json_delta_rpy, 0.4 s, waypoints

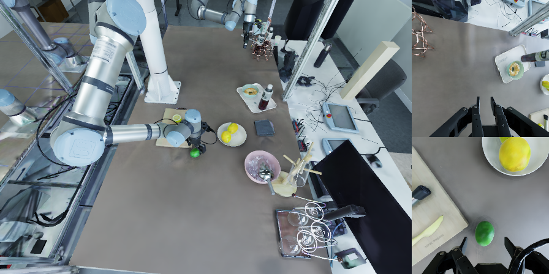R 319 -578 63, 0 0 -100, 81 -59 0, 88. L 646 316 244, -1 -29 -96, -1 -96 29, 30. Camera 411 -1134 1001, -3 57 -82, 100 6 1

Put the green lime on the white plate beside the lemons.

{"right": {"position": {"x": -1.6, "y": -0.2, "z": -38.2}, "rotation": {"roll": 0.0, "pitch": 0.0, "yaw": -2.6}, "grip": 0.88}, "left": {"position": {"x": 0.0, "y": -0.1, "z": 0.0}, "grip": 0.35}}
